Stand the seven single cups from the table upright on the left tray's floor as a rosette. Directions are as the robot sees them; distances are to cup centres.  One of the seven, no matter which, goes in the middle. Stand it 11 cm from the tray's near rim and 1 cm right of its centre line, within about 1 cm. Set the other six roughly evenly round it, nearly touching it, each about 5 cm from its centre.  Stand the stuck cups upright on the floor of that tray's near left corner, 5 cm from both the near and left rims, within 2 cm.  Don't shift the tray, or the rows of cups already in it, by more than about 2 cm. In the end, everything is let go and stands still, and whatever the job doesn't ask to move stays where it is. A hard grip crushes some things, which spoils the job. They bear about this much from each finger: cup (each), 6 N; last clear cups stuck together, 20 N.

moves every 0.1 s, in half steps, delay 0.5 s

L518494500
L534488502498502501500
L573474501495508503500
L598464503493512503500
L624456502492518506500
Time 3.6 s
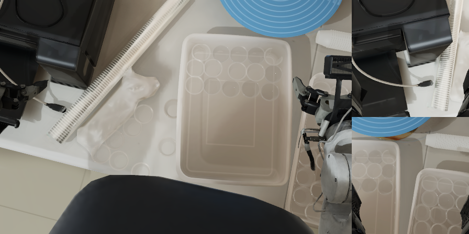C580 R577706308504558581600500495121e569701185 L428702312537556574589501454120e412691192

L631456501490520507500
L638456497490524507500e466504617
L637460496491524509500e466494635
L631468492492522511500
L631472492491520509500
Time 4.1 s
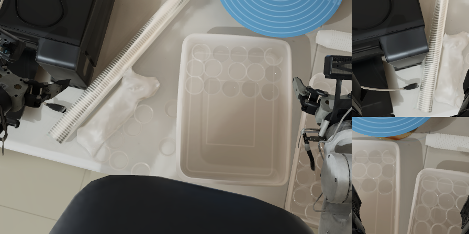C580 R577706308504558581600500495121e569701185 L442698312539561569587500451120e412693199

L610480490493516510500e444426659
L585486493499514512500e470428633
L562490495499510507500
L541494498500504504500
L522498499e502482528
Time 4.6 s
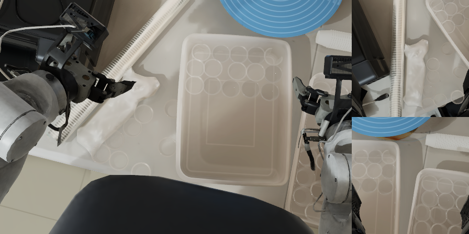C580 R577706308504558581600500495121e569701185 L472691310544570556579499438120e407694225

L508500498e497490512
hold
hold
hold
R504498500 L499520498500500500460
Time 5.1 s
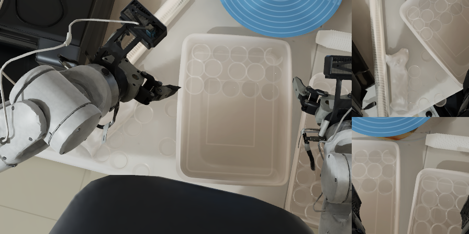C580 R577706308504558581600500495121e569701185 L492687308545575549573500432120e402681253

R508496498 L499538494500500500460
R516494497 L497582479496512502460e454492464
R522490496 L497614470497522504463e442488452
R529488495 L489640468494532507474
R531486495 L491646462494542505488
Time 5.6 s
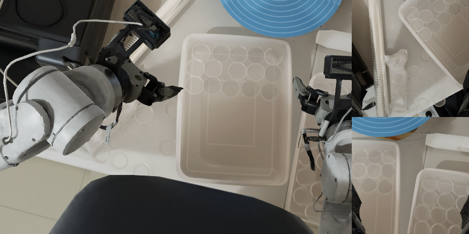C580 R577706308504558581600500495121e570701185 L493687308546574549573501431115e400680253

R531486495 L488646466494542507500
R529486495 L490646465493542508500
R522488499 L496626473494534507500
R515492500 L499608483496524506500e520522491
R508496498 L511570490498514501500e525524493
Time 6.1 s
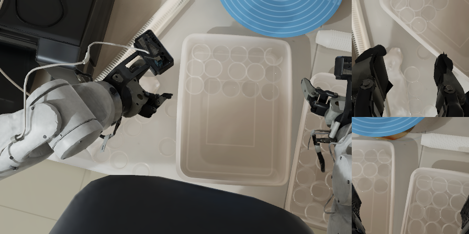C580 R581705307503558581600500495121e571701185 L494710303554574539558501418053e392679245

R504498498 L514548496497506499500
L508522498
L504508498
hold
hold
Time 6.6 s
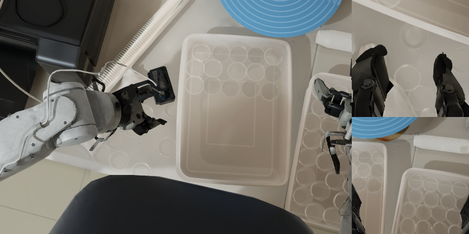C580 R586702306504558581600500495121e573700185 L493740297559578520530501405052e391680241

L513510505
L522522510
L526526508
L523524507
L520516504
L515512504
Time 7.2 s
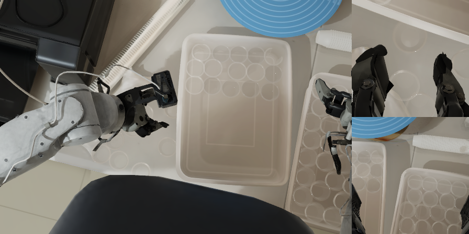C580 R586702306504558581600500495121e573700185 L495744297560578518528500404052e393682241

L508506503500500500484
L503502501500500500484
L500500500500500500490
hold
hold
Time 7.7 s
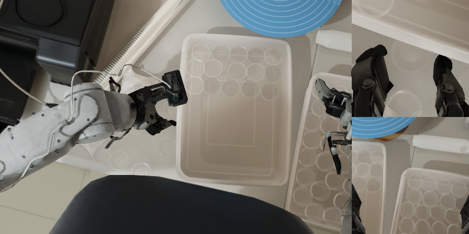C580 R586702306504558581600500495121e574700185 L500750298560578518528500404052e399685243

hold
L485490500500500500507
L468480502
L461448501499504503500
L463420497500506504500
L497408488502514504500
L522414476501522506500
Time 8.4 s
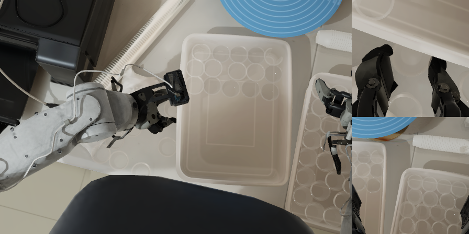C580 R586702306504558581600500495121e574700185 L500750299560578518528500404040e399684243

L558440444501534511500e541512532
L582464420501544513500e567524535
L594494399500548513500
L589512401500548515500
L570536419501538513500
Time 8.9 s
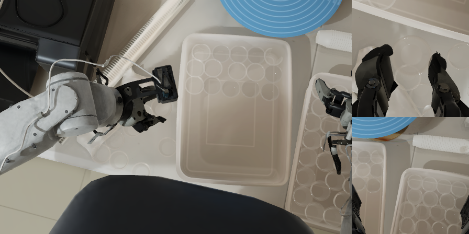C580 R586702306504558581600500495121e574700185 L494735296558581512522499402040e394680245

L553548440502528510500
L526548466501516506500e529500515
L512538483499510503500e512494516
L498522501
L498510501
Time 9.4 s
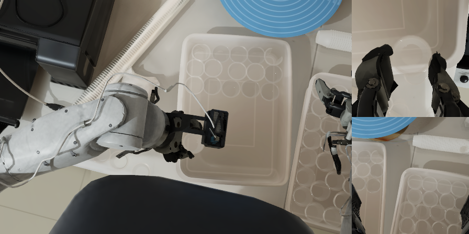C580 R586702306504558581600500495121e574700185 L512732275548587493484500401040e408684253

hold
hold
hold
hold
L500512500
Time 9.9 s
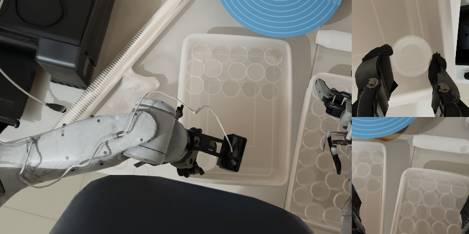C580 R586702306504558581600500495121e574700185 L517741269543589488473500404040e415685255

L498526501
L497534499
L496534497
L496524495
L496516495
L496508497500500500514
L497504499501500502506
hold
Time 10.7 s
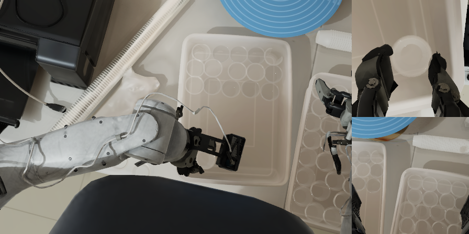C580 R586702306504558581600500495121e574700185 L518745270544589488473501404040e415686255

hold
hold
hold
hold
L498480501
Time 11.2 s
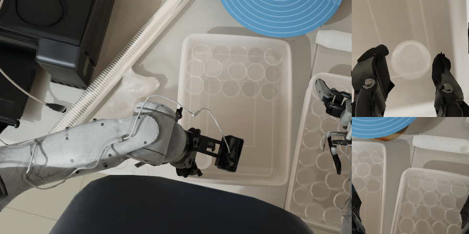C580 R586702306504558581600500495121e574700185 L517748270543589489473501404048e415686254

L496460502
L482436519501488502500
L466424536503474507500
L436448561504458514500
L414478576503446516500e449472508
L394508585500438520500e446468508
L392518586499438522500
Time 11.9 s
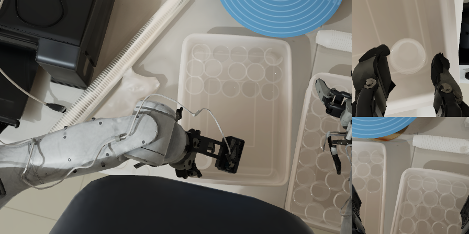C580 R586702306504558581600500495121e574700185 L516743269542590488474499403046e414685255

L407528574497448517500
L423538562495460513500
L451542536495474509500e485484511
L474538519498484505500e492482515
L487520510502494504500
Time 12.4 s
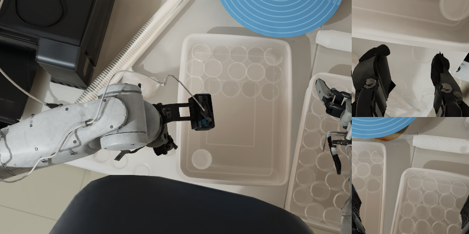C580 R586702306504558581600500495121e574700185 L497737285530595505518500402046e405680256

L494506505
L497500504
hold
hold
hold
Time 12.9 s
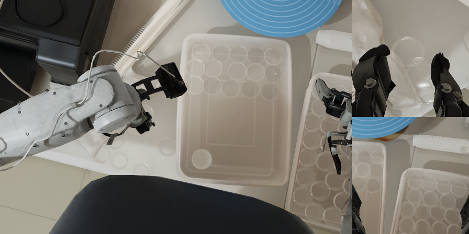C580 R586702306504558581600500495121e574700185 L484745295520598509543499410046e401677257

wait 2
L500510500
L498520501
L497524499
L500526496e500494509
L502520495e500490513
L496512500
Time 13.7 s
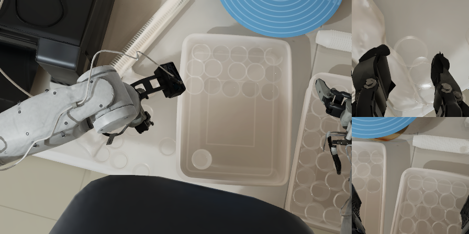C580 R586702306504558581600500495121e574700185 L484746296520598510544500410046e401677258

L498506501498500501491
L500502500498500501491
L500500500500500500494
hold
hold
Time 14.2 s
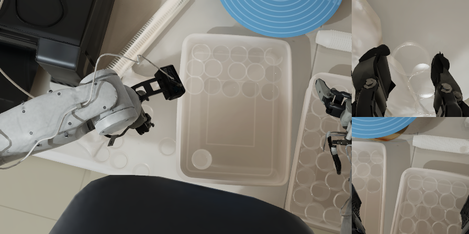C580 R586702306504558581600500495121e574700185 L484751296520598510544500410046e401676258

hold
L504482498
L504462498
L516428497500502500500
L529402495
L565410483503506496500e531474547
L592432470503508496500e556480553
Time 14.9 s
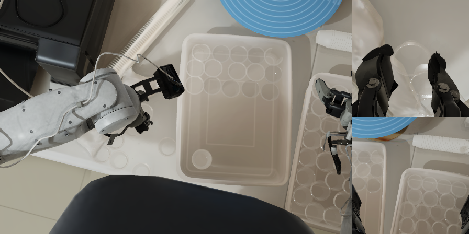C580 R586702306504558581600500495121e574700185 L483751296519598509544500410039e401676259

L610468457502510499500
L625490451502510499500
L626510448500510500500
L626516448500510500500e615496524
L620522450500508500500e615488519
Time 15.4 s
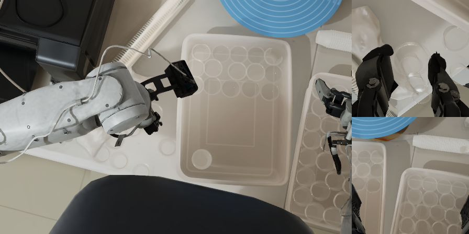C580 R586702306504558581600500495121e574700185 L489735293519598508543499410039e403673264

L618524456501508502500
L599532461
L582534468500504500500
L546536481e550490494
L524534489e528486503
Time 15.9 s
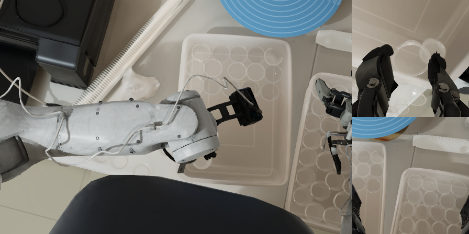C580 R586702306504558581600500495121e574700185 L522733280521598507535499406039e431674271

L504520505
L502506504
hold
hold
L500514500
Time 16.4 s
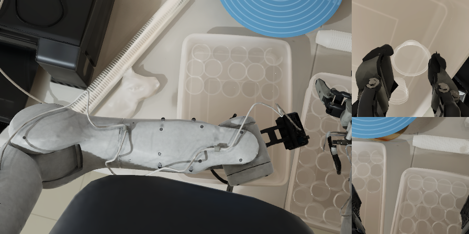C580 R586702306504558581600500495121e574700185 L542741271521598506531499405039e451673269

L500526500
L497534499
L499532498
L499524498e506494504
L499516498e505490506
L498506505503500501505
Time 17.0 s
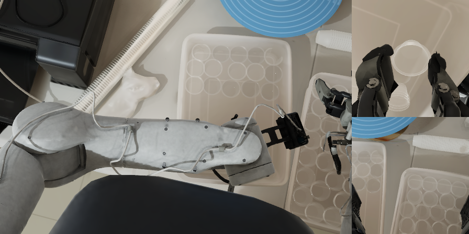C580 R586702306504558581600500495121e574700185 L543744272521598507532500405039e452673270

L499502503501500502505
hold
hold
hold
hold
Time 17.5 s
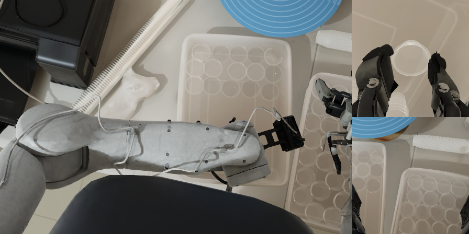C580 R586702306504558581600500495121e574700185 L543750271521598506532499405040e453673269

L494480501
L487458500
L448442502
L410438505
L375456506501500497507
L363470504501500497507e360466526
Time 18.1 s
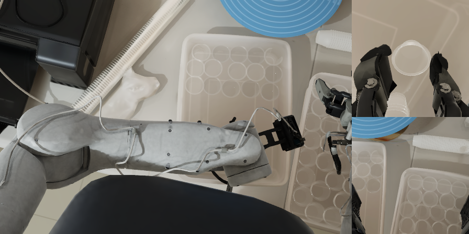C580 R586702306504558581600500495121e574700185 L542749271520598506531500405043e451672270

L353484502e355460510
L351490503
L351494501
L352498499
L352504496
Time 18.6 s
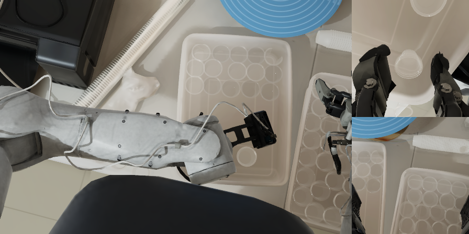C580 R586702306504558581600500495121e574700185 L523738272521598506532499405047e432668275

L352510496
L373524498
L393536497
L436542495e462492456
L464542495e486510475
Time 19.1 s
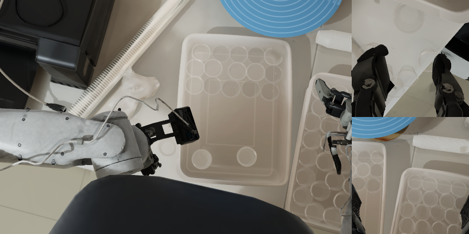C580 R586702306504558581600500495121e574700185 L486736273521598507531500405050e397658270

L490524498
L496508500
hold
hold
L498510501
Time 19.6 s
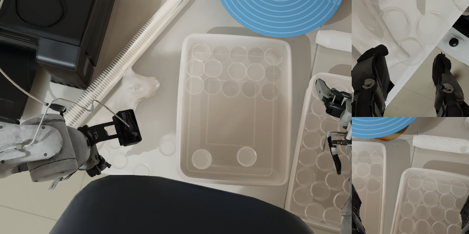C580 R586702306504558581600500495121e574700185 L461743273521598507531500405050e378649257

L496520500
L496524500
L496524497
L498518496
L500514496
L501508497500500500487
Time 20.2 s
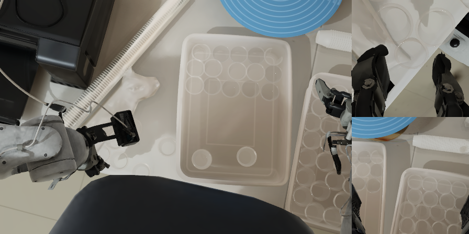C580 R586702306504558581600500495121e574700185 L460746273521598507532500405050e378651256

L499504498500500500487
L499502498500500500492
hold
hold
hold
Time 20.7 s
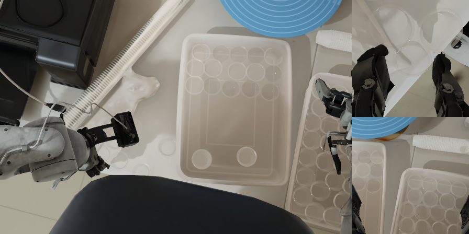C580 R586702306504558581600500495121e574700185 L460750273521598507532500405050e378652256

L499482498
L501464497
L522430505
L540406510
L581408517
L610426517
L634452517e598556567
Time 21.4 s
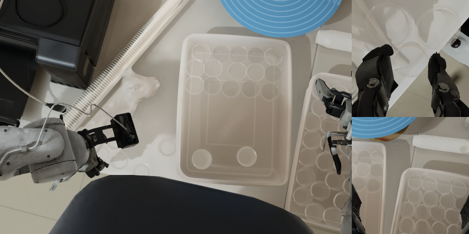C580 R586702306504558581600500495121e574700185 L459749272520598506532500405039e379652256

L635472521e615556566
L640490516
L636498518
L636502518
L635502519e634502537
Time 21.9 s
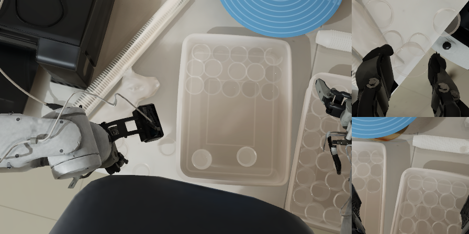C580 R586702306504558581600500495121e574700185 L475732274519598506532500405039e387654264

L635506519e636492527
L634508521
L629516517
L627522516
L601532513
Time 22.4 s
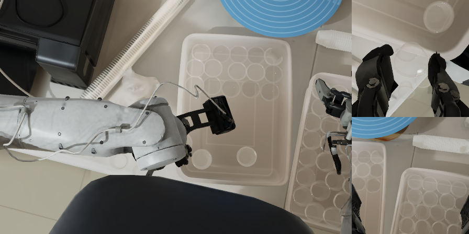C580 R586702306504558581600500495121e574700185 L509731277521598506532499405039e418664276

L580540511
L543542507e555496481
L519538502e530498488
L503520505
L503504501
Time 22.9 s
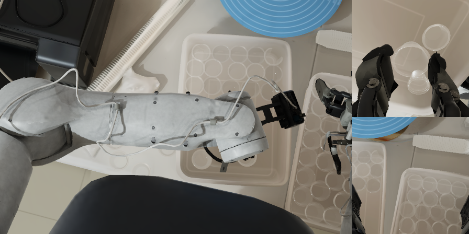C580 R586702306504558581600500495121e574700185 L541735281521598507531500405039e449664277

hold
hold
hold
L500512500
L500526500
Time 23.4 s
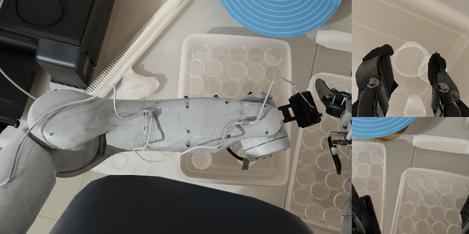C580 R586702306504558581600500495121e574700185 L550742282521598507532500405039e460664273

L499534498
L499532498
L500522500
L500514500
L502506499500500500505
L501502497500502500505
hold
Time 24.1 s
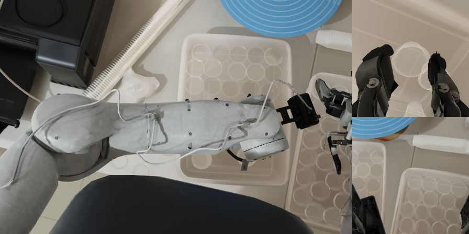C580 R586702306504558581600500495121e574700185 L550747282521598507532500405039e461665271

hold
hold
hold
L494482501
L487466501
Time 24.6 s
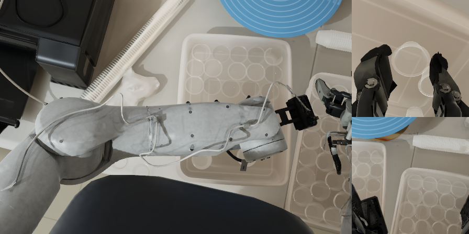C580 R586702306504558581600500495121e574700185 L550750282521598507531500405043e462666271

L449452508500504500500
L413446512500508500500
L383456515500514500507
L374464510499518498507
L366472512500520500500
L365476513502522499500
L364480511502522499500
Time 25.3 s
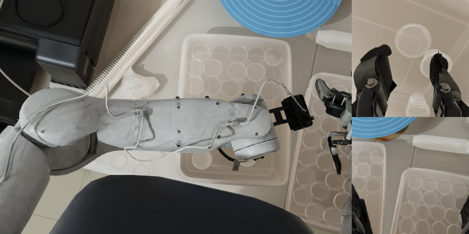C580 R586702306504558581600500495121e574700185 L543743282520598506529500404043e454664275

L364484511500522500500
L366496512500520500500
L369506513500518500500
L395530507501514502500e418492457
L424548507501508502500e449510462
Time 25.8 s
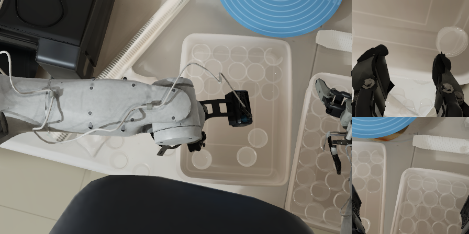C580 R586702306504558581600500495121e574700185 L511736285522598502512500401050e421658280

L461550496497504499500
L478542501
L493522499
L496508497
hold
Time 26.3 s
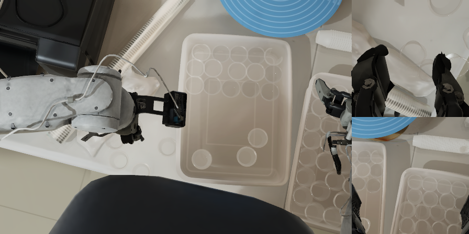C580 R586702306504558581600500495121e574700185 L483737288522598500495501400050e396652274

hold
L498512501500502500500
L498522501
L496526500
L497524499
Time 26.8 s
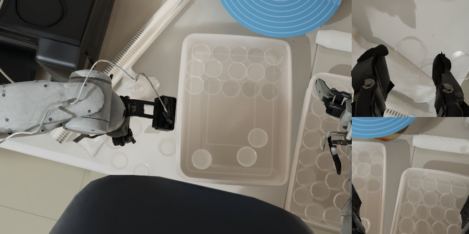C580 R586702306504558581600500495121e574700185 L478745288522598499493500400050e394654270

L497518499
L499514498
L500506500499500503487
L500502500499500503487
L500500500500500500492
hold
